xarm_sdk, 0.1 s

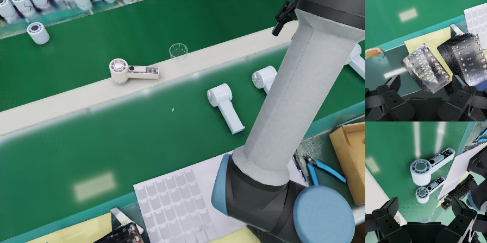R 344 -615 128, -14 80 -58, -78 27 57, 85. L 323 233 312, -2 -1 -100, -67 -74 2, 85. Camera 143 -9 767, 30 -29 -91, -69 -72 0
right.set_servo_cartesian([343.8, -615.1, 128.0, 135.8, 35.6, -138.9])
right.set_gripper_position(848)
left.set_servo_cartesian([322.7, 233.1, 311.7, 179.0, 0.3, -42.0])
left.set_gripper_position(849)

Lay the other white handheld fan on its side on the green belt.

right.set_servo_cartesian([343.1, -616.4, 128.1, 135.7, 35.6, -139.2])
right.set_gripper_position(850)
left.set_servo_cartesian([322.7, 233.1, 311.6, 179.0, 0.3, -42.0])
